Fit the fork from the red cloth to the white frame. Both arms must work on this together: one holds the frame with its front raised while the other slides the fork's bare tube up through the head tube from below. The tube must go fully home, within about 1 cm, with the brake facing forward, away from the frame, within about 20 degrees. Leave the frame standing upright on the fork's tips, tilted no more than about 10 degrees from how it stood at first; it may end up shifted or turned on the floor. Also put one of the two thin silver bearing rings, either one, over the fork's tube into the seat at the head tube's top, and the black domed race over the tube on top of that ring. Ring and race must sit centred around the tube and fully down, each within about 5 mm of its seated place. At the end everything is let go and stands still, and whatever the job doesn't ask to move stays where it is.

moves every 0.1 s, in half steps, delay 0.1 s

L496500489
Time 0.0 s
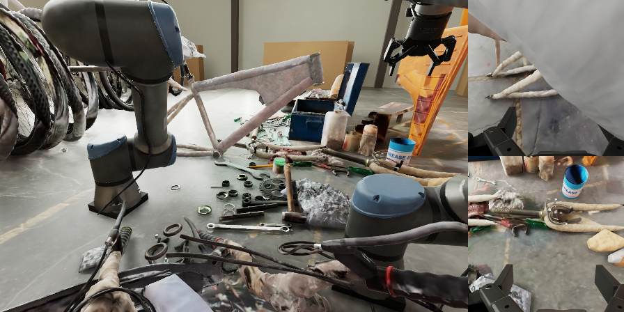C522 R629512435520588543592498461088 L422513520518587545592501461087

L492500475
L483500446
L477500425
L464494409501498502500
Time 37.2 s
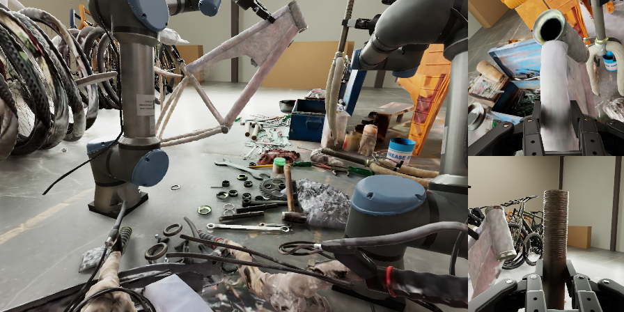C522 R614464526444484581582497557026 L543459546582548531509542410034

R576528507 L501496497
R560542505 L501496497
R550546506502498499490 L501496497
R531550507 L501496497
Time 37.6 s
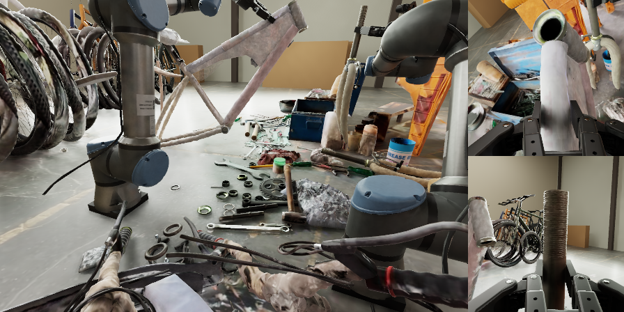C522 R628471528443484581582497557026 L543459546582548531509542410034

R519546505 L501496497
R508544503 L501496497
R507544502 L501496497
R503536501 L501496497
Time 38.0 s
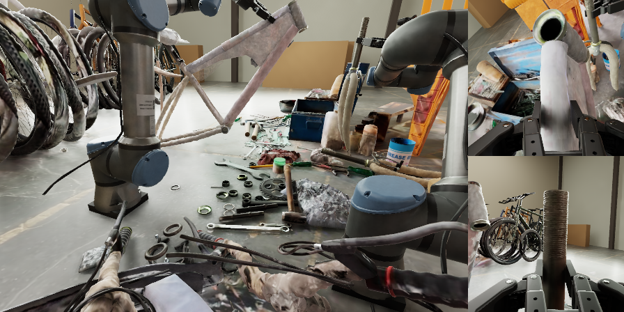C522 R632480530443484580582497557026 L543459546582548531509542410034

R502530499 L501496497
R499518498 L501496497
R499510498 L501496497
L501496497
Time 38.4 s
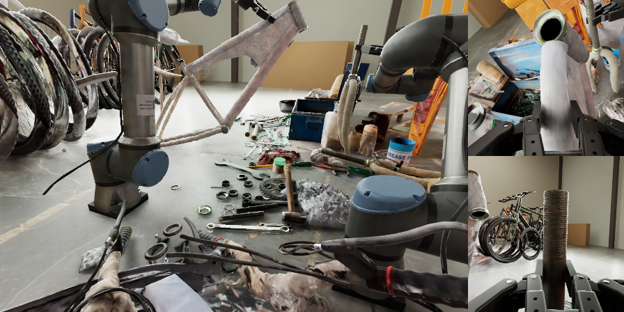C522 R632486530443484580582497557026 L543459546582548531509542410034

L501496497
R499496496 L501496497
R499496496 L501496497
R499496496 L501496497
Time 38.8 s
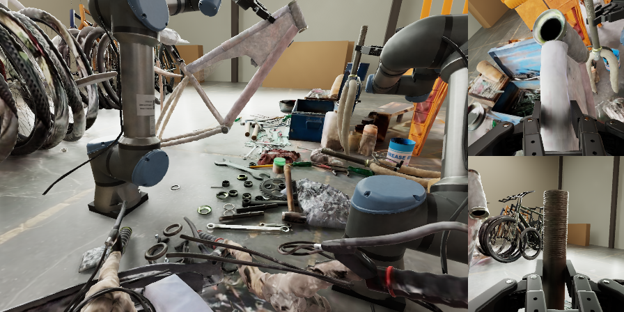C522 R632487530443484580582497557026 L543459546582548531509542410034

R499496498 L501496497
R499496498 L501496497
R499496498 L501496497
R499496498 L501496497
L501496497
L501496497
L501496497
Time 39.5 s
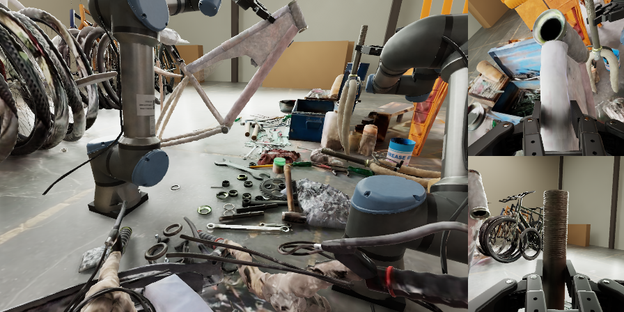C522 R632486530443483580582496557026 L543459546582548531509542410034

L501496497
R500496500 L501496497
R499494503 L501496497
R497492508497500499490 L501496497
R494492513 L501496497
R495492515494500496490 L501496497
R498492516494500496490 L501496497
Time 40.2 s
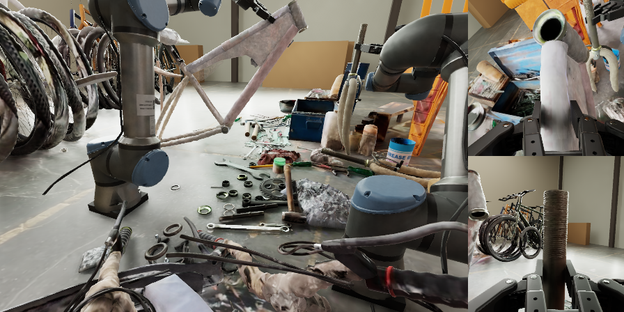C522 R632485531443485580582496558026 L543459546582548531509542410034

R502498510492500495490 L501496497
R505500507492500497490 L501496497
R508502499493500494490 L501496497
R512506493493500494490 L501496497
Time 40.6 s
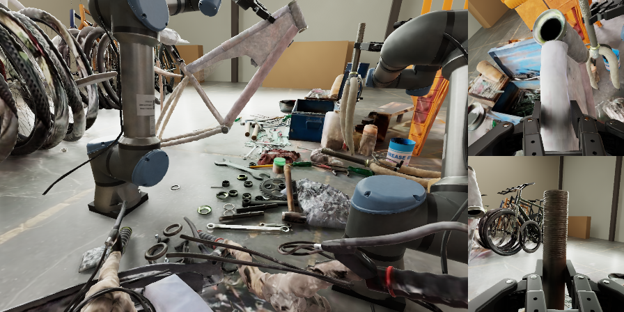C522 R632484533442490581582496558026 L543459546582548531509542410034

R512506487496498495490 L501496497
R511508483 L501496497
R509510486499500498490 L501496497
R510516487 L501496497
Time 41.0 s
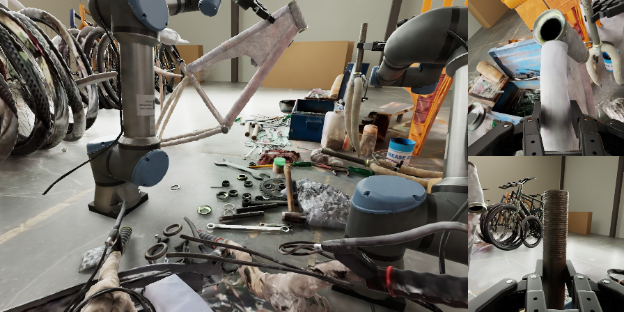C522 R634485531442493581581495558026 L543459546582548531509542410034

R506512493 L501496497
R503508497 L501496497
R500506500 L501496497
R500506500 L501496497
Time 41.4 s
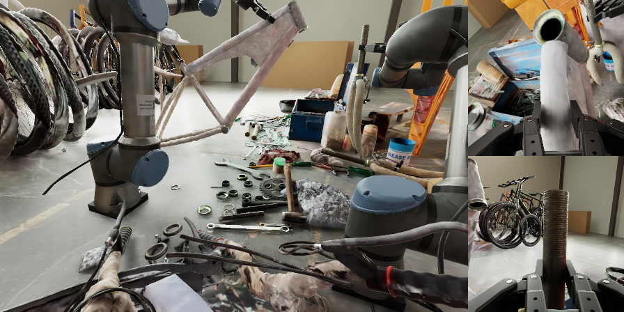C522 R635486529442494581581495558026 L543459546582548531509542410034

R501504502 L501496497
R501504502 L501496497
R501504502 L501496497
R501504502 L501496497
R501504502 L501496497
L501496497
L501496497
L501496497
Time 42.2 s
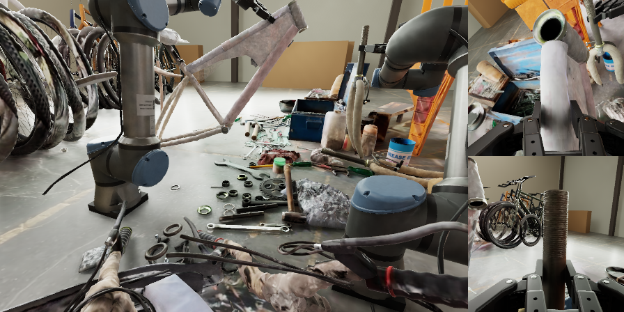C522 R635487529442494581581495558026 L543459546582548531509542410034

L501496497
R500502500 L501496497
R499504503 L501496497
R500504504 L501496497
R500504504 L501496497
R501504504498500501490 L501496497
L501496497
R501504502 L501496497
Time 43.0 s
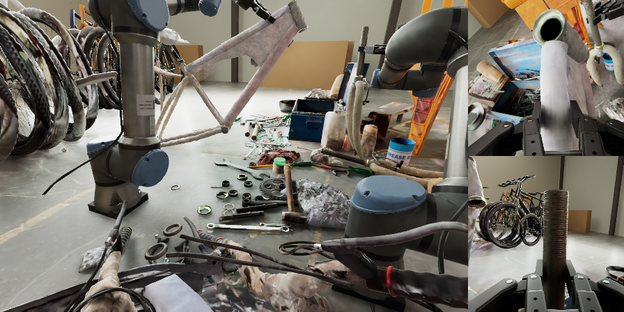C522 R635488530442494581581496558026 L543459546582548531509542410034

R500504500 L501496497
R500506500 L501496497
R500506500 L501496497
R500506500 L501496497
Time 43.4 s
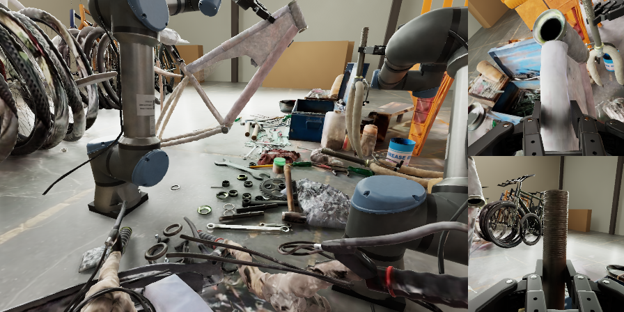C522 R636488530442495581581496558026 L543459546582548531509542410034

R500506500 L501496497
R499506498 L501496497
R499506498 L501496497
R499506498 L501496497
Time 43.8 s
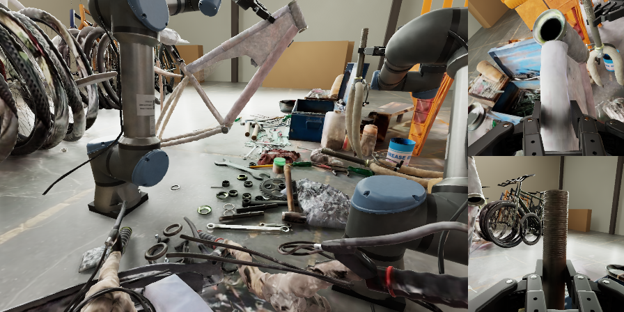C522 R636489530442495581581496558026 L543459546582548531509542410034

R500500500 L501496497
L501496497
R500498500 L501496497
L501496497
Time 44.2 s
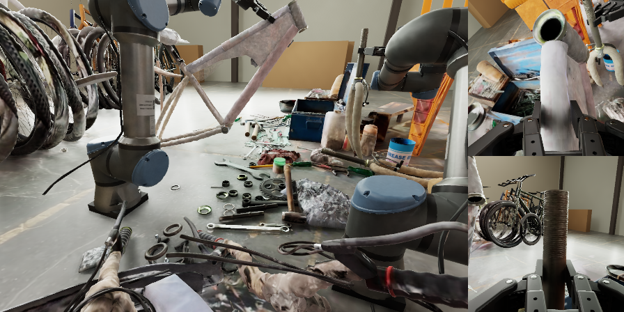C522 R635489530442495581581496558026 L543459546582548531509542410034

L501496497
R487500501499500498490 L501496497
R475502503500500496490 L501496497
R445508508498500490490 L501496497
R426514514498500484490 L501496497
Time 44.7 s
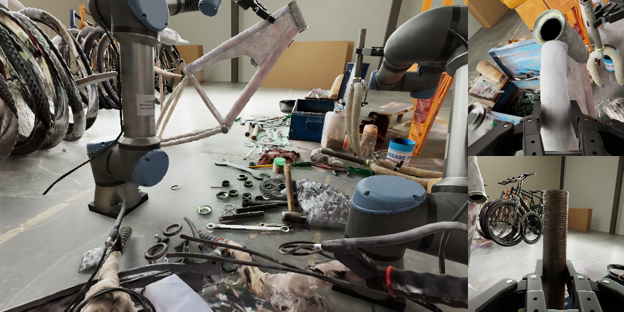C522 R633490530442496581581495558026 L543459546582548531509542410034

R408520517496500480490 L506500498
R405522516496500480490 L509504496
R403526516496500480490 L518514497501500502490
R405528516496500478490 L525524499500500504490
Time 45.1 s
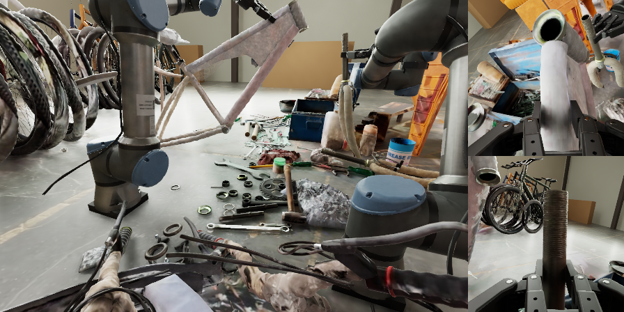C522 R617494534442505581580487558026 L544459545582548531509543410034

R407530515498500477490 L532532498500500506490
R411532513498500477490 L532532500500498506490
R423528511499500481490 L532532498
R437524509499500486490 L532530498501498504490
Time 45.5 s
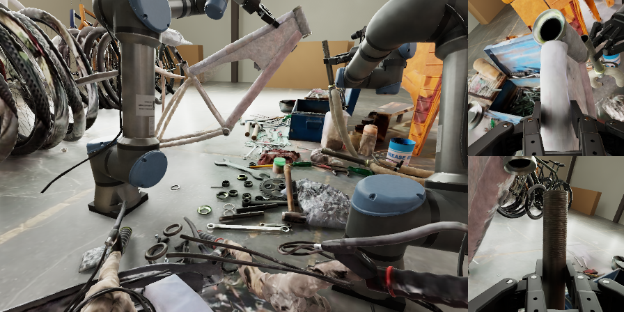C522 R600501537443515581578477559026 L549465545580551532508543410034

R459516505498500490490 L523522498
R471510503500500494490 L519516499
R487502499 L509508501
R495498498 L506504500
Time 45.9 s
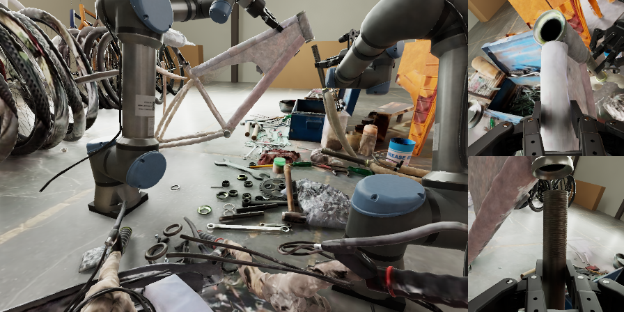C522 R593504538444519581576473559026 L552468545579552532508544411034

R499496498
R499496498
R499496498
R499496498
R499496498
R499496498
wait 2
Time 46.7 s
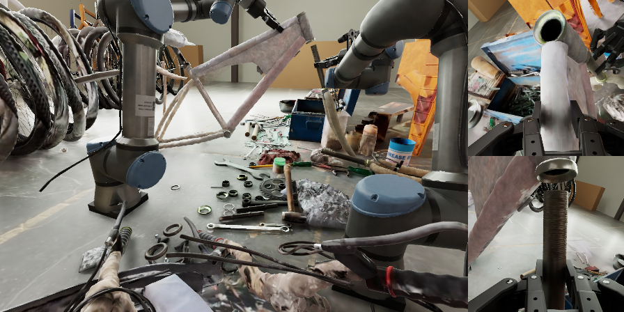C522 R593504538444519581576473559026 L553468545579552532508544411034

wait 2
L507506495499502503490
R498502501 L512512491
R496502501 L513514489
R496502501 L511512489501502502490
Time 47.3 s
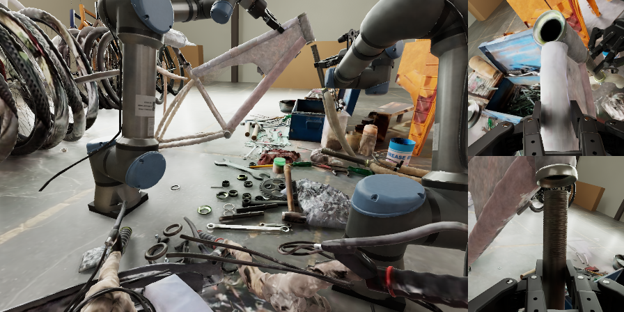C522 R593504538444519581576473559026 L554470544579553532507544410034

L507506495
L503504497
hold
hold
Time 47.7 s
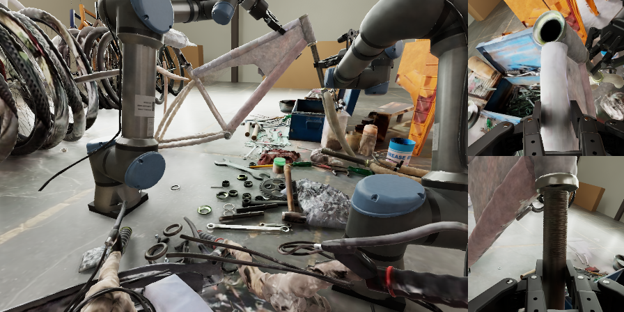C522 R592504538444519581576473559026 L555471543579553531506544410034

hold
L504504499
L506508498
L507510497
R502500499 L510510498501500502490
L511512500
L511512500
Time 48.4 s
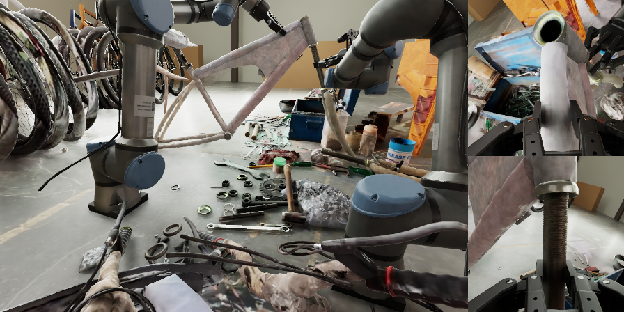C522 R592504538444519581576473559026 L556472543578554531505544411034

R504500499 L512512498501500502490
R504500500 L514516497
R506498500 L516516496501500504490
R504498500 L514516497
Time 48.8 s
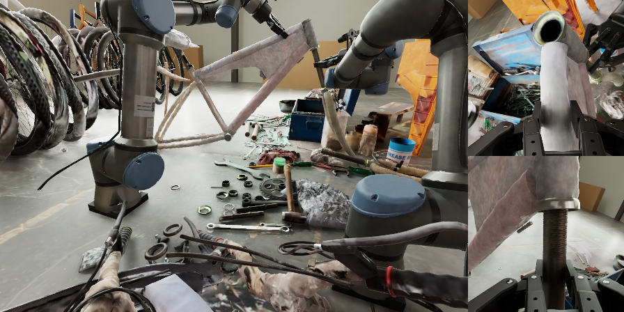C522 R592504538444519581576473559026 L558475542578554532505545411034

R504498500 L514516497
R504498500 L514514497501500502490
R506498500 L514516499
R504498500 L516516498499500503490
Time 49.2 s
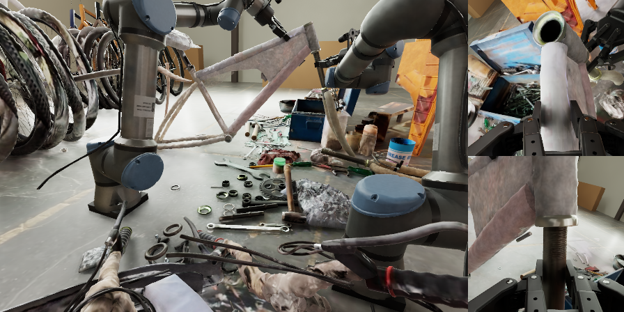C522 R593503538444519581576473559026 L560477542577555532504545411034

R506498500 L514514497501500502490
R504498500501500502490 L516516496
R506498498 L514516497501500504490
R504498499 L514516499
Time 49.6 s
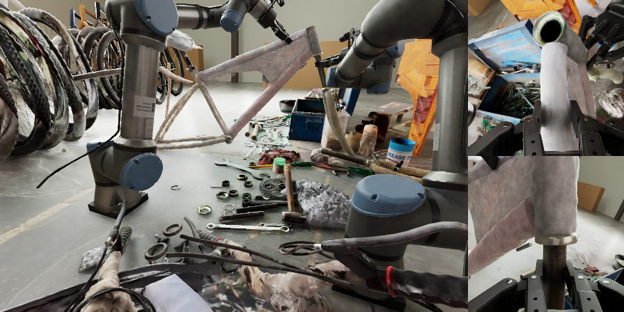C522 R594503537444518581576473559026 L563480541576556532504546411034

L508510499
L504504499
hold
hold
